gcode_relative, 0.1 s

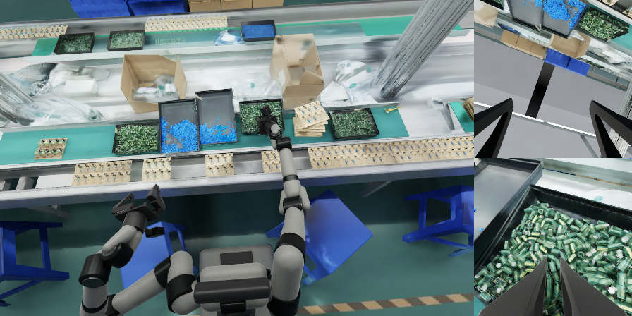R 739 -166 57, 79 45 -41, 50 -87 1, 16. L 279 256 376, 92 1 -39, -14 94 -32, 89. Camera 38 -25 1090, 43 -2 -90, -7 -100 -2

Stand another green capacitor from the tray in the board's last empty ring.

T1 G91 G1 X0.5 Y0.7 Z1.6 A0.1 B-0.1 C0.3 S15.6
T2 G91 G1 X0.0 Y0.0 Z0.0 A0.0 B0.0 C0.0 S89.3
